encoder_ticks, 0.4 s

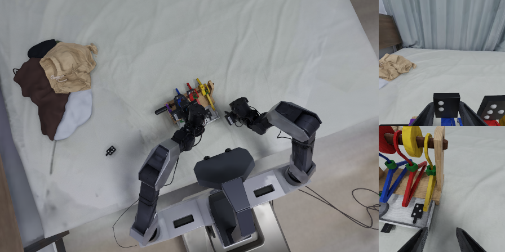R joints 28 106 -35 -31 -13 4, 344 -182 138, 52 15 -84, 28 -96 0, 37. L joints -50 124 -78 -30 55 -17, 448 28 245, 88 10 -47, 12 -99 1, 29. Camera 173 82 1302, 14 -5 -99, -34 -94 0
2363,3252,1648,1699,1895,2091,37,1477,3458,1164,1709,2676,1854,29

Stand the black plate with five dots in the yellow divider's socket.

2363,3252,1648,1699,1895,2091,37,1478,3460,1167,1706,2674,1854,43
